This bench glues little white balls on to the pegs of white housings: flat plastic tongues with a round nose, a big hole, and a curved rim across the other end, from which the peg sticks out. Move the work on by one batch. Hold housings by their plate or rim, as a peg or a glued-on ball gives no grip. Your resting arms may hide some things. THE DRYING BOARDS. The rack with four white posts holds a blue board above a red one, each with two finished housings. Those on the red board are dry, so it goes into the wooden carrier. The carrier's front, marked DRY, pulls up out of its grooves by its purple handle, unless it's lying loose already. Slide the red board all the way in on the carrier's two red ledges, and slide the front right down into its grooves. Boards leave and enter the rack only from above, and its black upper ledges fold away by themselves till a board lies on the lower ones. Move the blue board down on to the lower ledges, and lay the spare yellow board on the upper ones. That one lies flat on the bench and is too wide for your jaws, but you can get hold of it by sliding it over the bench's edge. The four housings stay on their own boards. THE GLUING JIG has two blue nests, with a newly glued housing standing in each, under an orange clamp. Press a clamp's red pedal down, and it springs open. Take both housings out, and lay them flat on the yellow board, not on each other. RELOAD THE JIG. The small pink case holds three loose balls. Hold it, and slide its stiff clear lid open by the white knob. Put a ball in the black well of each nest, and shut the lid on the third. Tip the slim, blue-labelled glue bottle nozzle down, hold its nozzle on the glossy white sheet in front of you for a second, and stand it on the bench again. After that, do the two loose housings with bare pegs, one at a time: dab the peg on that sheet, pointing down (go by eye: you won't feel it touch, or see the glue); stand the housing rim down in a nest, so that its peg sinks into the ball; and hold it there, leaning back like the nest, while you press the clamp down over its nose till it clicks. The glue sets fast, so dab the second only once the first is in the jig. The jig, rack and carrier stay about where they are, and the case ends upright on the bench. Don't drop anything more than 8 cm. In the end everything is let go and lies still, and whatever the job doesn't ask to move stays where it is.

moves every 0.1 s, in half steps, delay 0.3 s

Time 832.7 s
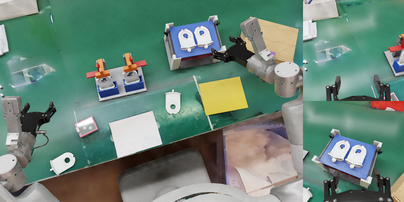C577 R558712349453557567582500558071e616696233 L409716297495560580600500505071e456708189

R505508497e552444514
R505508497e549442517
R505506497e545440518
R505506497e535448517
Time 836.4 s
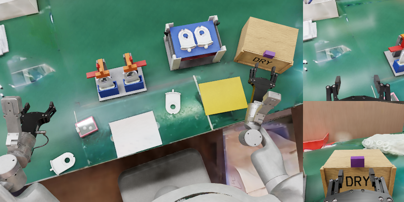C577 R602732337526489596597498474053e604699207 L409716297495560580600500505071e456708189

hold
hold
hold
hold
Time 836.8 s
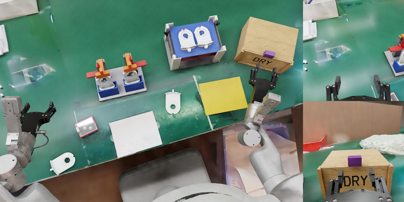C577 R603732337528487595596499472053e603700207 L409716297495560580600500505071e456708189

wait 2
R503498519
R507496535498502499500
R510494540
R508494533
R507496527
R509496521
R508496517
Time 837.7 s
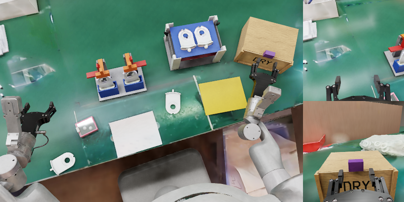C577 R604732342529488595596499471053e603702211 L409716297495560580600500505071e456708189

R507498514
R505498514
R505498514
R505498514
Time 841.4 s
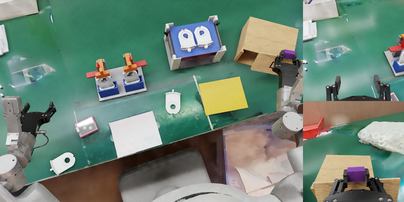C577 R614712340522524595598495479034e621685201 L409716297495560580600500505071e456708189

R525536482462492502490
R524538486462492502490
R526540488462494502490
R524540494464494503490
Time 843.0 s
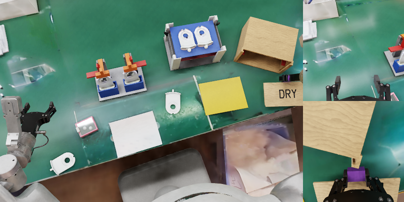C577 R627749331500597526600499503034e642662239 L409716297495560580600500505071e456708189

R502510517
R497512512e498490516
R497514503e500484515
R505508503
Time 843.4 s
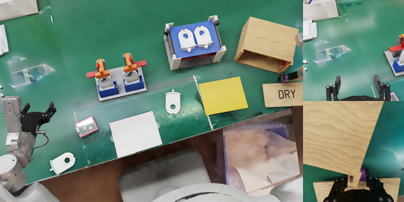C577 R629754332501598518600498506034e641657248 L409716297495560580600500505071e456708189

R501508504
R499514502
R498512501
R498506501e500492508
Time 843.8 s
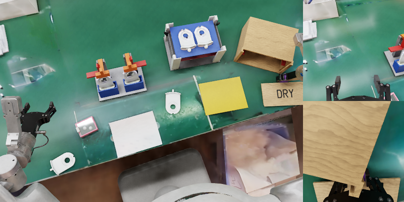C577 R629756333500598518600499505034e641656250 L409716297495560580600500505071e456708189

Re500488508
R503498503
hold
hold
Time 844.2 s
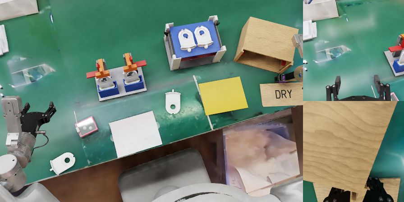C577 R629758333500598518600499505034e641657251 L409716297495560580600500505071e456708189

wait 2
R500500500500500500514
R501500498500500500513
R494466492501500502511
R485432486500502506500
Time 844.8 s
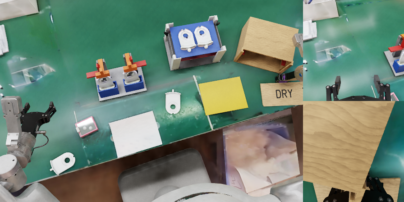C577 R629758333500598518600499505034e641655251 L409716297495560580600500505071e456708189

R470448490505502512500
R451486489506502516500e495412526
R464508480501502513500
R457508491504504516500
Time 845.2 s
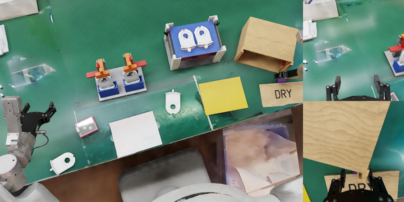C577 R624749334494598521600506503045e643645252 L409716297495560580600500505071e456708189

R440506501508506523500
R441508497507506520500
R441508497507508520500
R430508498507508527500
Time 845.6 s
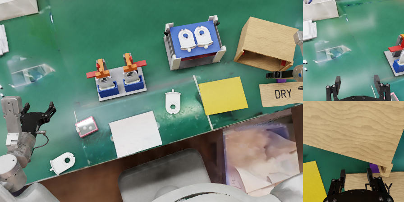C577 R614749333482595526598518501045e642635255 L409716297495560580600500505071e456708189

R439508496506506522500
R440504501508510523500
R429500502509512527500
R443504495506508522500
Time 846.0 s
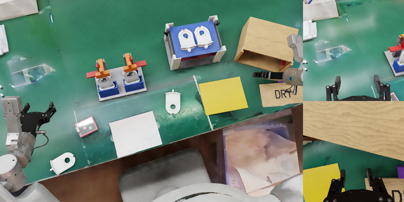C577 R602750334469589533594534498045e642638254 L409716297495560580600500505071e456708189

R440500499506508522500
R433496503509512527500
R443494504508510523500
R445490506508512523500
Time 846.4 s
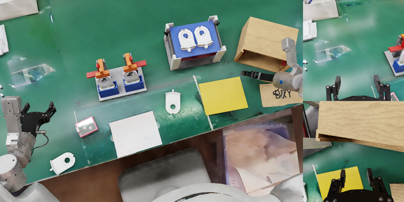C577 R591749335459582541588547495045e643642252 L409716297495560580600500505071e456708189

R433484511511514528500
R447488505509510521500
R451488506511512521500
R440484509513516528500
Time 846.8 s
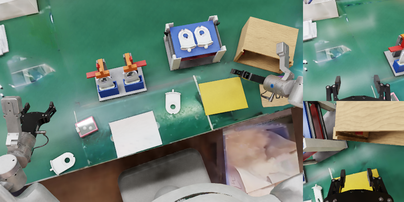C577 R581748336451572549579560492045e643650249 L409716297495560580600500505071e456708189

R430482506512520532500
R433478509512520532500
R438476508514520533500
R442478507515522531500
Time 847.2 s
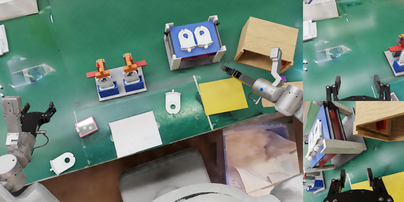C577 R569745338444558560567574491045e642659244 L409716297495560580600500505071e456708189

R449480505513524530500
R451478506513524530500
R458482503513524528500
R462484502511526528500
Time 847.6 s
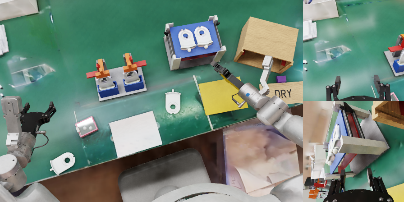C577 R557740341445536575546588491045e636675236 L409716297495560580600500505071e456708189

R477494500506516518500
R480494499506516516500
R483490502509524519500
R480496497506516516500
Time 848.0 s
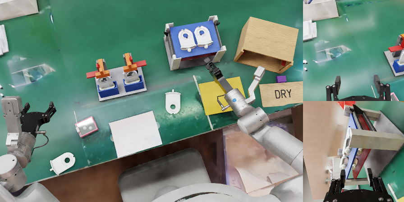C577 R549736342453520586527596493045e627687230 L409716297495560580600500505071e456708189

R485500496506518516500
R490500497508524519500
R485504494502518515500
R491506496501514511500
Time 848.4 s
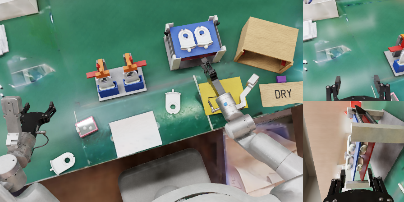C577 R547734342463510592516599496045e619694226 L409716297495560580600500505071e456708189

R495508495504514509500
R492512492503516511500
R491512494503516511500
R493508496502510507500
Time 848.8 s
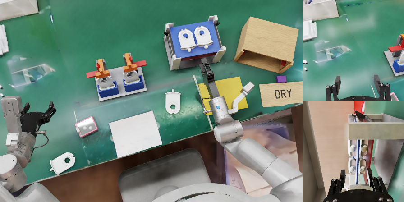C577 R546735341474504596507600498045e611699222 L409716297495560580600500505071e456708189

R496504499
hold
hold
hold
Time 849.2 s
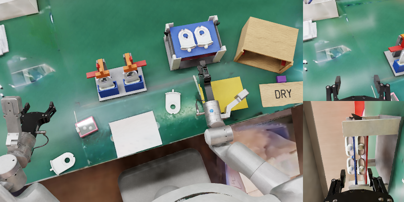C577 R544736340482501598501600500045e604703220 L409716297495560580600500505071e456708189

R500500500499500502474
R500500500499500502474
R500500500500500500482
hold
hold
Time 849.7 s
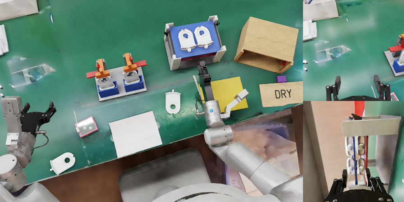C577 R544736340482501598501600500030e604703220 L409716297495560580600500505071e456708189

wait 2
R496500522
R492500537
R489496543502498501500
R491496535
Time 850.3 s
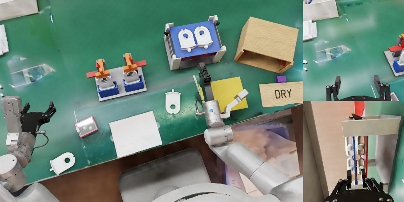C577 R544737341482501598501600499020e604703220 L409716297495560580600500505071e456708189

R497498520
R498500516
R497502518
R497500518
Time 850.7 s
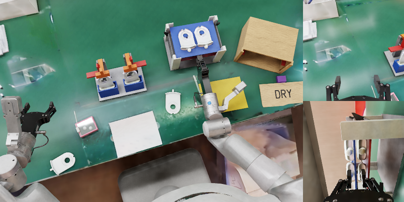C577 R543736347481500598501600500020e602704225 L409716297495560580600500505071e456708189

R498500516
R498502514
R498500514
R498500514
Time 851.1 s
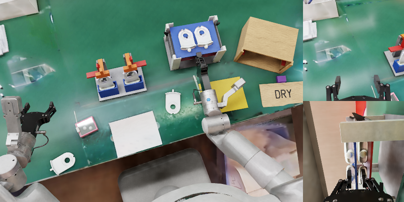C577 R542736350481500598501600500020e600705227 L409716297495560580600500505071e456708189

R499500512
R500500506
hold
hold
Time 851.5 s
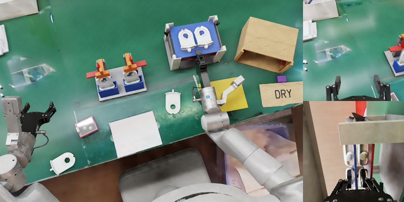C577 R541736353481500598501600500020e600705229 L409716297495560580600500505071e456708189

hold
R502502501499498502480
R500502500499498502480
R502502501500500500489
hold
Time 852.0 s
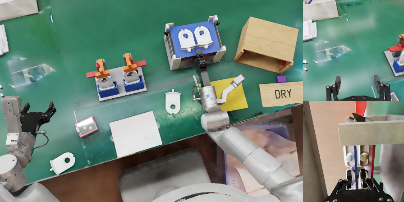C577 R541736353481500598501600500015e599705230 L409716297495560580600500505071e456708189

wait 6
Le478494480
Le456486462
L499506496e446480453
L501506496e446476455
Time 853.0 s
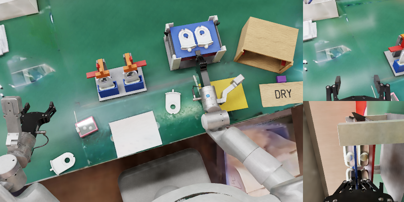C577 R541736354480500598500600500004e599705230 L409715298495559581600500506071e455708188

L501506496e445472457
L501506496e461478469
L501504496
hold
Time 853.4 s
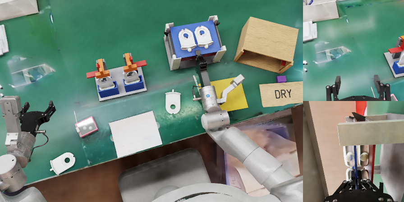C577 R541736354480500598500600500004e599705230 L409715298495559581600499506071e446705180

hold
hold
hold
hold
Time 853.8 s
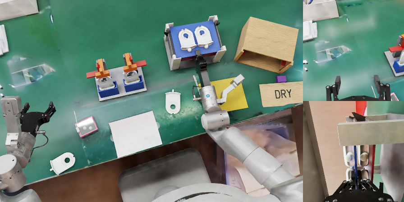C577 R541736354480500598500600500004e600705230 L409715298495559580600500506071e442702177

R502476501 L529484493500500484460
R502450501 L559466487500502469460
R493442480502492499497 L567458489503502464466
R482446460504484499497 L565464490503500464485
R484472467502488501497 L537480493502498478495
R478484459502484501497 L532488490501498482500
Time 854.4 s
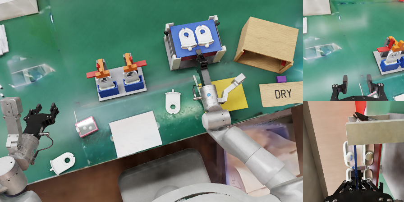C577 R541732353480502598501600499004e602704229 L417712295505560580599486504036e444703177

R468486442502478501497 L549488488501500473500
R474490450502480501497 L538496487499502479500
R475492448502480501497 L538498487497500479500e494490476
R468486440502478501497 L551494487499500471500e504494476
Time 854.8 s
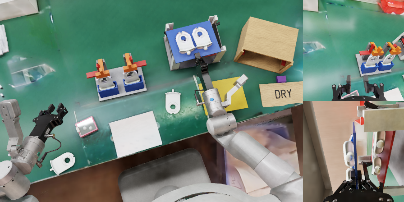C577 R539727347473501596501600499004e607702226 L426707294515556581595468505027e444703176

R474490450500482500497 L538498489499500479500
R475488448502480501497 L540500490500500477500
R467486437502476501497 L553496489502500469500e527504484
R472490449500482500497 L537500491502500478500
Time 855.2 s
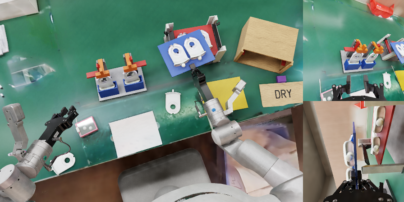C577 R533727335458501591501600499004e614697222 L437706292527553581586449504027e443701170

R475488448502482501497 L540504490499500479500
R467484437501476502497 L555502488500500469500
R473490447500480500497 L542502490500500475500e504488468
R475490448502480501497e516484488 L537508491500498477500e488478458
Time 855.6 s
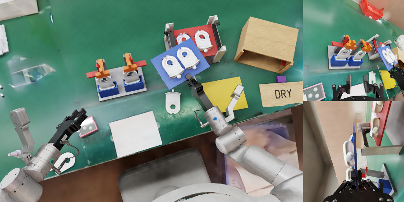C577 R529726325448501585501600499004e619693220 L446706290536547581576435503027e448701168

R469486438501476502497e518482488 L552518485499500473500
R478488451501482502497 L544514489500502477500
R476486450502482501497 L544514489500500475500e499484471
R467486436502478501497 L553514489500500469500e497478464
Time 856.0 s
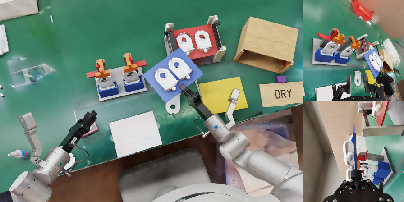C577 R523725315436501577501600499004e623690219 L455706288544538581563422503027e451700163

R473488447501482502497 L543522485495502478500
R475488448499480502497 L542520488498500477500
R469486438501476502497 L553522489502500469500e512488476
R475486448501480502497 L542522490500500477500e499486479
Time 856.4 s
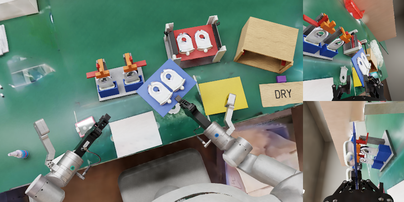C577 R519724305427501568502600500004e627686219 L465708286551529581547412502027e453698157

R488490476500492500497 L543528487498502477500
R494490492 L555528488500500469500
R495490495 L542528490498500477500
R495492495 L540530490498500477500
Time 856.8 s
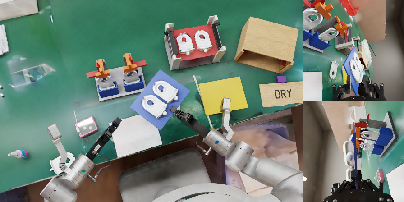C577 R515723296420502560501600499004e629684219 L474711284556519581531405501027e455696154

R495490495 L546536489501500473500
R495490495 L544538489498500475500
R495490495 L536528503498500483500
R495492497 L533522515499500487500
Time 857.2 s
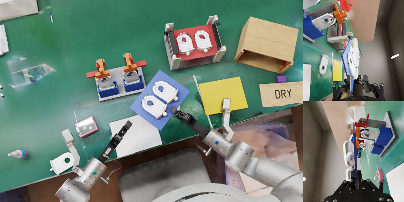C577 R515723296420502560502600499004e629684219 L483716282559508581513401500027e460697153

R495492497 L532514519501500490500
R495494497 L517508513
R495492497 L510502515
R497492497 L509500519
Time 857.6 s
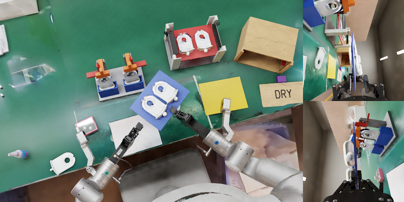C577 R515723295420502559502600499004e629684219 L491722282559502580501400501027e464698154

R496492499 L511498520
R496494499 L509500515
R496494499 L507500512
R496494499 L505502512
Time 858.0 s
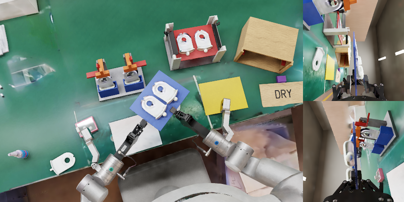C577 R515723295420502559502600499004e629684219 L494722285559501580500400501027e465700157

R496494499 L505500512
R496494499 L507500512
R498494499 L505500512
R498496499 L502500507
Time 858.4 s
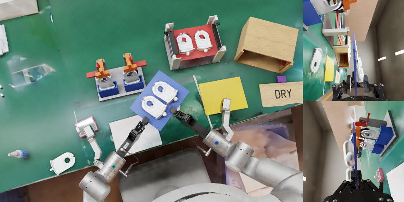C577 R515723295419502559502600499004e629684219 L496722287559501580500400501027e466701158

hold
hold
hold
L499502502500500500473
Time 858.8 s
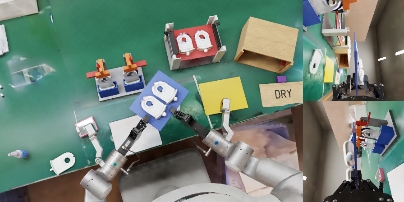C577 R514722295419501559501600500004e629684219 L496722288559501580500400501027e467702160

L499500502500500500473
L499500502500500500484
hold
hold
hold
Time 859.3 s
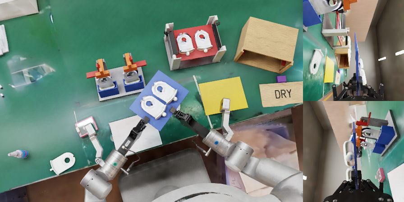C577 R514722295419501559501600500004e629684220 L496722288559501580500400501004e467702160

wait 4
R501500498500500500516
R500500500500500500516
R525500484500500500513
R552500468
R549510470
R548514505501516496500
